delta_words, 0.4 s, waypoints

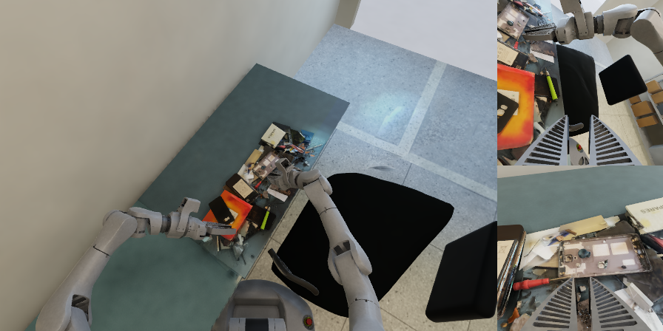R 88 1257 661, -42 77 48, 75 0 67, 19. L -84 1094 353, 83 55 10, 51 -67 -54, 31. Camera 1279, -1 87 50, 100 1 0

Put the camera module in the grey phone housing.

R left 1 down 3 away 1 tipnear 1 cw 1 open 1 L right 0 tipaway 0 open 1
